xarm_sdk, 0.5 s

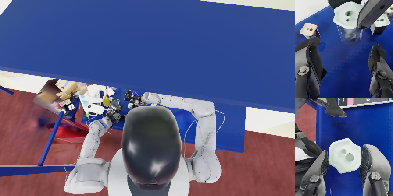R 434 105 172, -1 72 -70, 94 -23 -25, 44. L 411 148 151, 61 -71 -34, -77 -64 -5, 61. Camera 26 -4 1217, 41 -1 -91, -5 -100 -1
right.set_servo_cartesian([433.9, 104.8, 172.5, -160.6, -42.2, 63.0])
right.set_gripper_position(309)
left.set_servo_cartesian([410.8, 147.7, 151.5, -172.0, -69.8, -57.9])
left.set_gripper_position(433)

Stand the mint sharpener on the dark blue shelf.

right.set_servo_cartesian([434.5, 110.8, 175.0, -160.7, -42.5, 63.0])
right.set_gripper_position(259)
left.set_servo_cartesian([410.9, 147.8, 151.6, -172.0, -69.9, -57.8])
left.set_gripper_position(440)
